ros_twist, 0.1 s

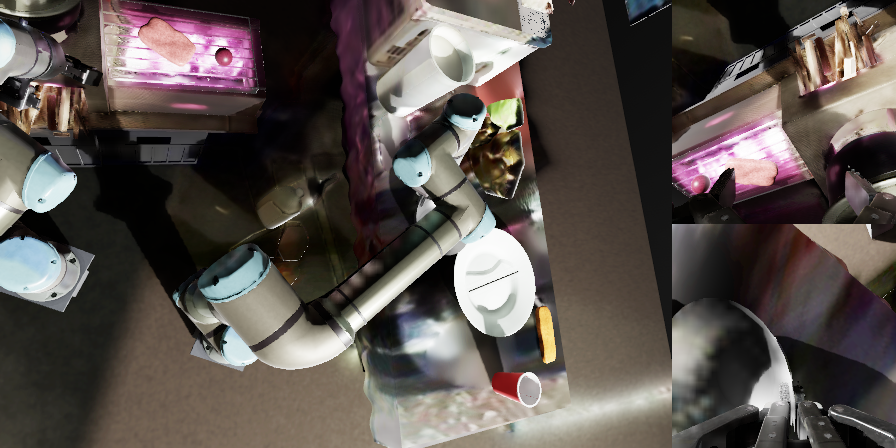R 457 -477 466, -15 -42 -90, 30 84 -44, 5. L 369 320 419, 49 1 -87, -2 100 0, 88. Camera 0 8 1276, 33 -32 -89, 32 -85 42

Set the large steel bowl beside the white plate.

right_twist: {linear: {x: -0.001, y: -0.001, z: 0.005}, angular: {x: 0.01, y: 0.05, z: 0.00}}
right_gripper: {position: 0.044}
left_twist: {linear: {x: 0.000, y: 0.000, z: 0.000}, angular: {x: 0.00, y: 0.00, z: 0.00}}
left_gripper: {position: 0.088}
